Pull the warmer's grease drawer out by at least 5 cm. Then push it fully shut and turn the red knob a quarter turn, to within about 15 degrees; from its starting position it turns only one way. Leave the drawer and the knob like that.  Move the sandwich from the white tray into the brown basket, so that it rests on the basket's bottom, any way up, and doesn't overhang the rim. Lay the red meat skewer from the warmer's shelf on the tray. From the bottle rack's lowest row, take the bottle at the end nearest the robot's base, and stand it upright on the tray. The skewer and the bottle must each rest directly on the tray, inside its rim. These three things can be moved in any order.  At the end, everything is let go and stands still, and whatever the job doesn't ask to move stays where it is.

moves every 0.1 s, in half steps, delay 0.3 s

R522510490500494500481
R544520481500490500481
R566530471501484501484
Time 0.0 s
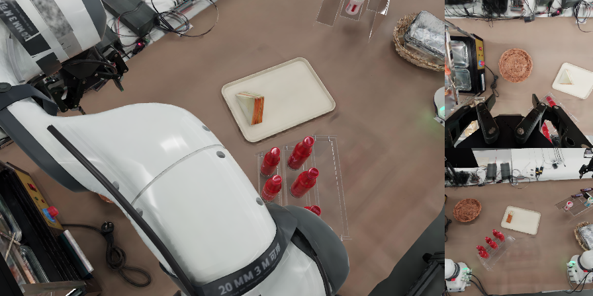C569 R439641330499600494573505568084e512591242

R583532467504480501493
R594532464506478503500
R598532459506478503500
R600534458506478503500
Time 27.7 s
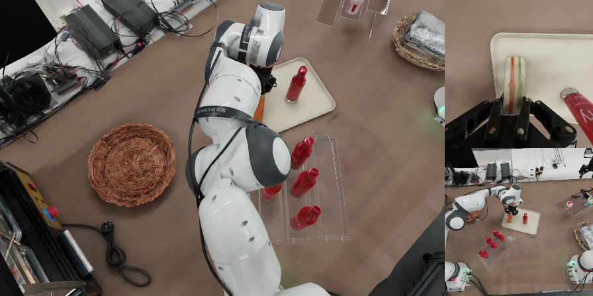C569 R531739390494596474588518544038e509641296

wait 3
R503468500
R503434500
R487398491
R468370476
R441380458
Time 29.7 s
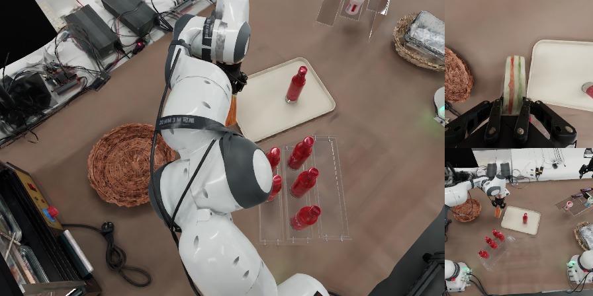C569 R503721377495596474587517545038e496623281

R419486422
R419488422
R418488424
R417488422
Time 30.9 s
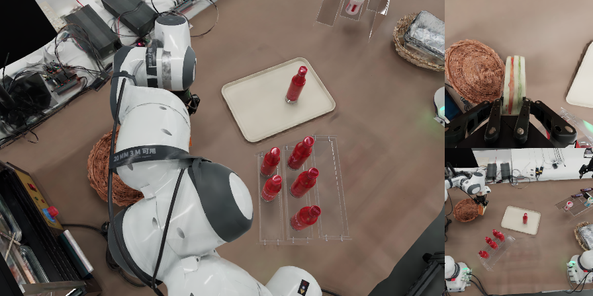C569 R466720356493596473587518545037e487612263

R418488424
R419488422
R421490423
R422492425
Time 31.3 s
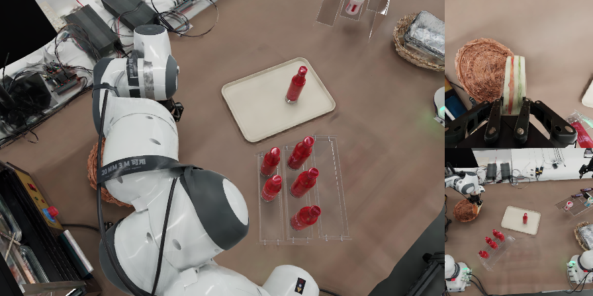C569 R454720348493596473587519545037e486610259

R422494425
R428508427497502503490
R433520431
R454518443
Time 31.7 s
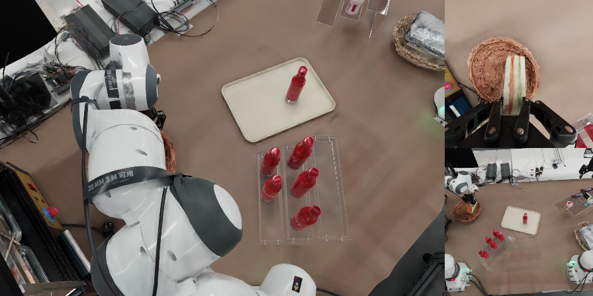C569 R440720340493596473587519545037e484609255

R466530454497504503490
R477536463497506503490
R480542468497506503490
R483540471496506502490
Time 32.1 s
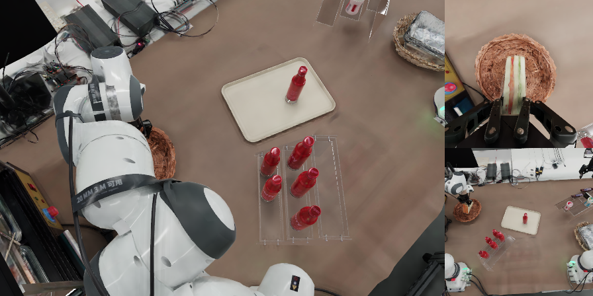C569 R433723335493596473587519546037e482609253

R483536474496504502490
R486530477
R489526479
R489522479
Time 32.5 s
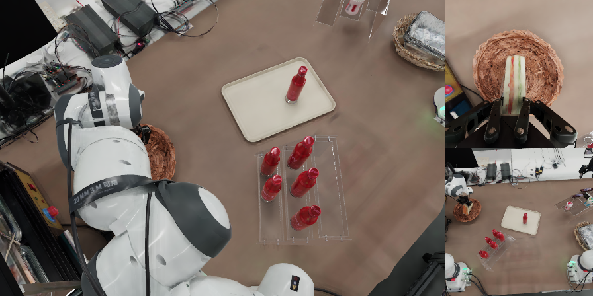C569 R431728333493596474587519545037e480610253

R490522481496504504490
R490522481496502504490
R490520481
R490514481
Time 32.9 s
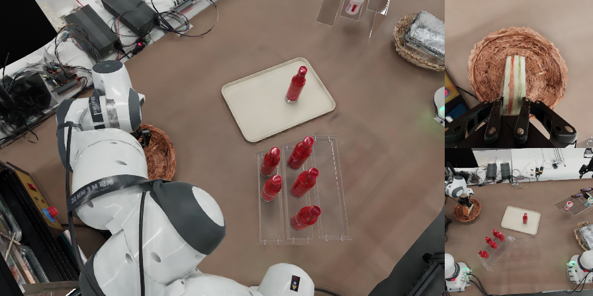C569 R431732333493596474587519545037e479612254

R489510479
R489508479
R489508479
R489506479
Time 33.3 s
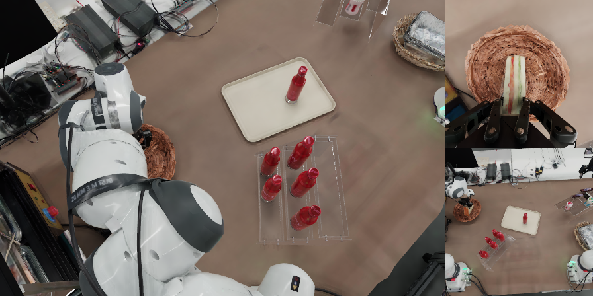C569 R431734333493596473588519544037e478613254

R489506479
R490506481
R492504482
R493504483
R493502483
R495502485
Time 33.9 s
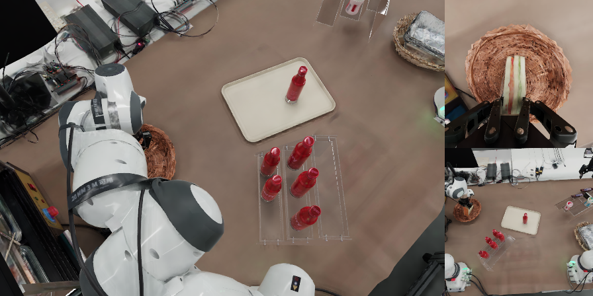C569 R430734332492596473588520544037e478613255

R495502485499500501540
R495502485499500501540
R496500486499500501540
R501498490499500501540
R504492498500500500531
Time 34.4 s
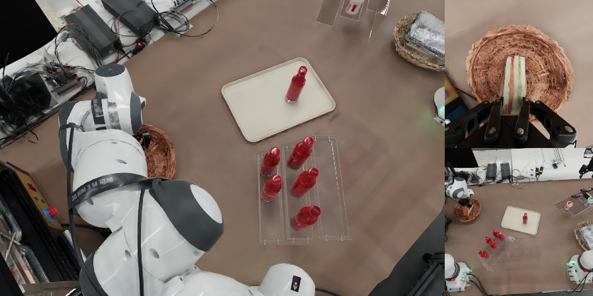C569 R430735332492596473588520544040e478613255

R504488504501500501523
R504488504501500501515
R504490504500500500507
R506494503
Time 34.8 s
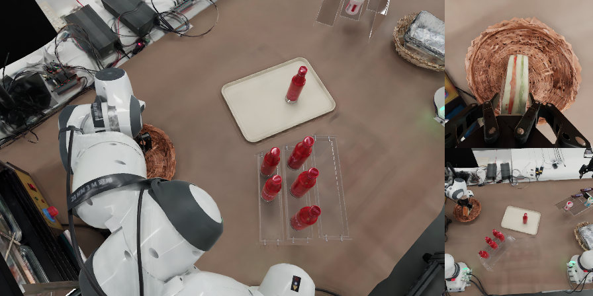C569 R429736330491596472587521544073e478613254

R506498503
R506502500
R504502498
hold
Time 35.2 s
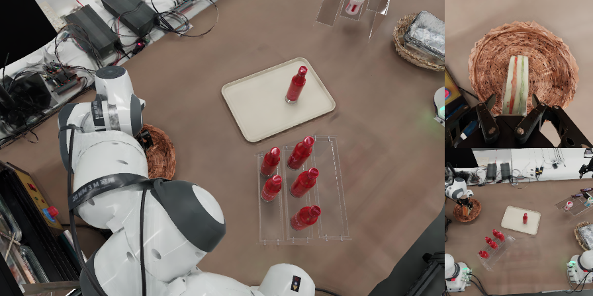C569 R429734330490596472587522544084e479612254

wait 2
R505470507
R508438518
R508398521499500501500
R505366521
R494380489496504510500
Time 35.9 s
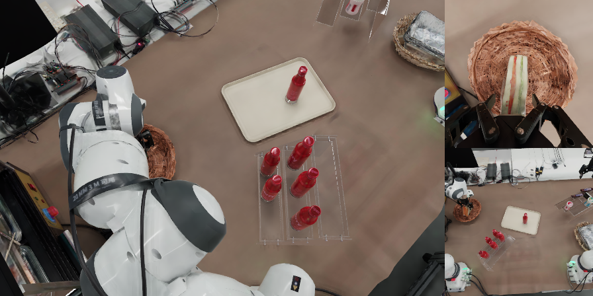C569 R430734331491596472587521544084e480612254

R486404458495506517500
R479438430491508522500
R477464409490508523500
R468476398490510526500
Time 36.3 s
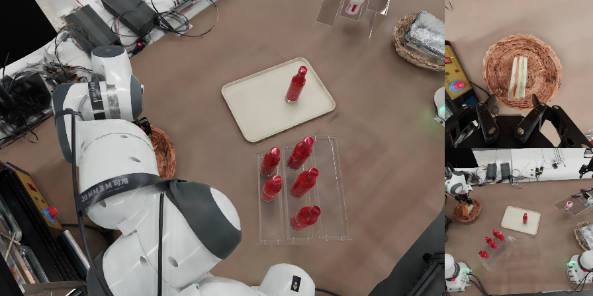C569 R430718333487595472586525545084e485607253

R464480400492510530500
R464482400492510533500
R465484401493508534500
R467488403492508536500
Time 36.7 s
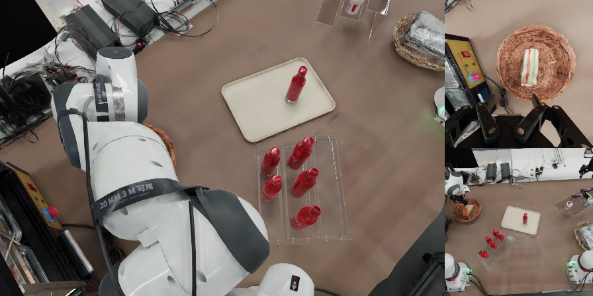C569 R427711320476591467583537541084e494599248

R468492404493510537500
R468500407493510537500
R470506408493510537500
R473514411493510537500
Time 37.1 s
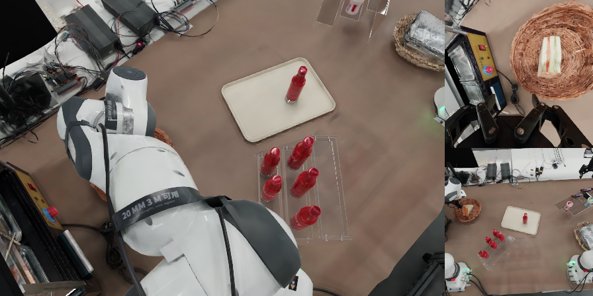C569 R422710307461584462577552536084e501594243

R474522415493512537500
R475530421493512537500
R476534425492512536500
R476538428492512536500
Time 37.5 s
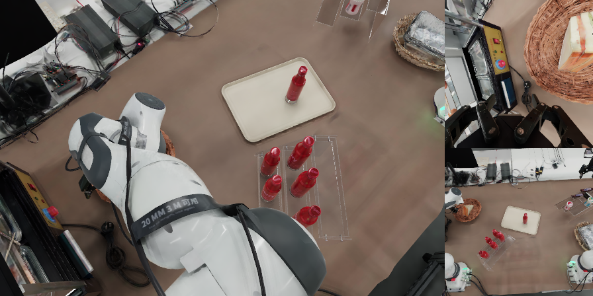C569 R418711294446574460568566532084e506592241

R478540432493512534500
R483532453494508524500
R485530460494506522500
R483526466495506520500
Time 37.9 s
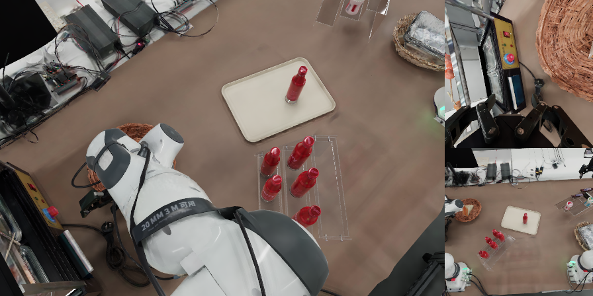C569 R414716280430558459553581524084e506592240

R481526470495506520500
R486526474494506516500
R488526481495506514500
R488524486495506512500
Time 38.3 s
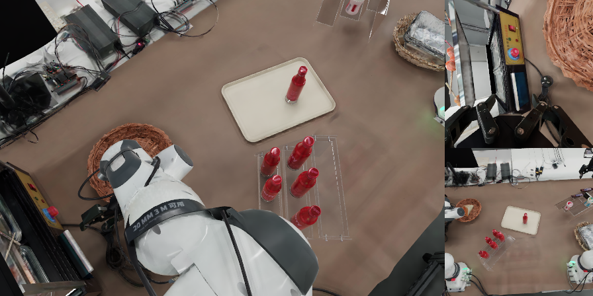C569 R412719274424550459545587522084e504592240

R490520491496506510500
R491520492498506509500
R491518492498506509500
R491518492495506509500
